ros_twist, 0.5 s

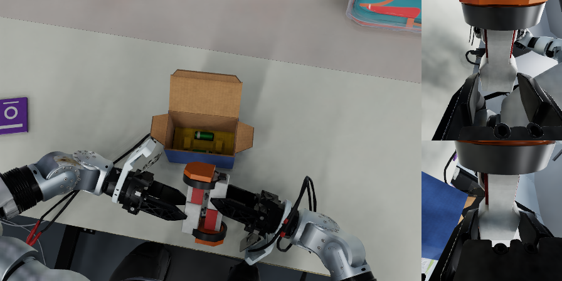R 215 -9 137, 7 99 10, -54 -4 84, 42. L 182 44 117, -6 -99 -13, -55 -8 83, 42. Camera 115 -26 899, 24 7 -97, 28 -96 0

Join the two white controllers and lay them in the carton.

right_twist: {linear: {x: 0.001, y: -0.002, z: 0.000}, angular: {x: 0.00, y: 0.00, z: 0.00}}
right_gripper: {position: 0.058}
left_twist: {linear: {x: 0.000, y: 0.000, z: 0.002}, angular: {x: -0.01, y: 0.00, z: 0.00}}
left_gripper: {position: 0.028}
